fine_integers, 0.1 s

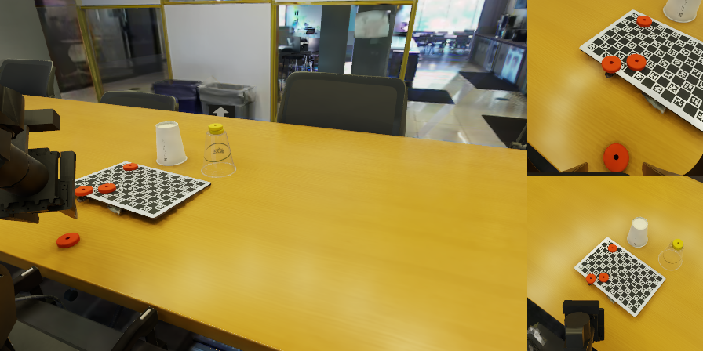R 208 146 68, 60 42 -68, 57 -82 0, 58. Camera -82 -365 377, 83 34 -45, 38 -93 0
20761,14583,6844,-25518,-8012,-11151,5846

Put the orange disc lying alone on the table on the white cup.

22301,15439,4448,-25502,-8041,-11253,5879
